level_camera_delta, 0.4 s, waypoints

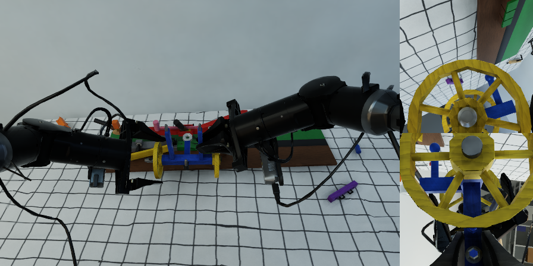R -13 352 328, -88 47 8, 0 15 -99, 12. L -108 402 336, 75 59 28, 1 -45 90, 86. Camera 550, -4 70 72, 100 5 0

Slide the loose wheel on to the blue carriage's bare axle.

R597559496491503495488 L467467484518510518501
